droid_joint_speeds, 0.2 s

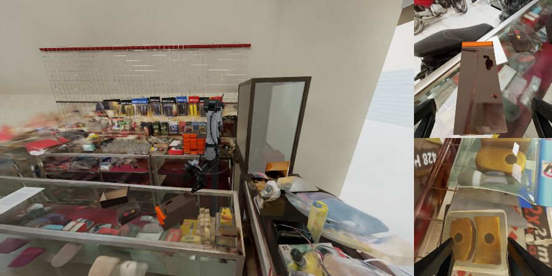R joints -95 138 37 86 -50 -108, 95 -573 235, 71 -68 -16, 19 -3 98, 55. L joints 90 114 29 41 40 29, 108 515 216, 64 55 -53, 67 -74 4, 97. Camera -60 1127 671, 11 -94 -31, -99 -11 -1

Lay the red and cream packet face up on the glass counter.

[0.00, -0.01, -0.01, 0.00, 0.01, 0.00, 0.56, 0.01, -0.01, 0.00, -0.02, 0.01, 0.01, 0.00]
